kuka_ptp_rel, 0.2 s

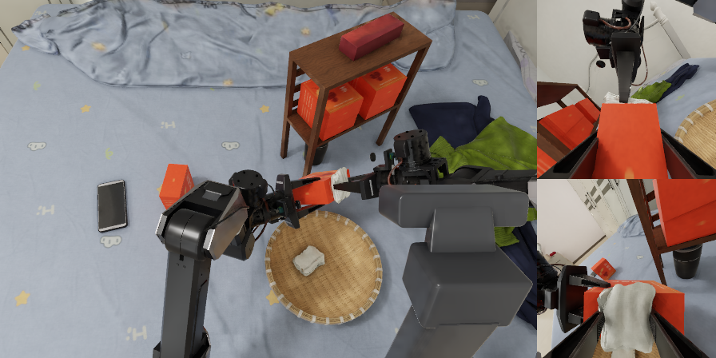R joints 37 106 -75 -4 14 9, 393 -8 224, 35 71 -61, 57 -68 -46, 42. L joints -22 113 -40 -75 -45 58, 383 52 206, 35 -93 -13, -75 -20 -63, 49. Camera 0 194 876, 53 -4 -85, -4 -100 2

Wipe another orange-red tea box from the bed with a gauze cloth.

R: PTP_REL {A1 -3.99, A2 1.19, A3 -0.08, A4 -0.61, A5 4.06, A6 -2.24}
R: GRIP(0.0)
L: GRIP(6.2)
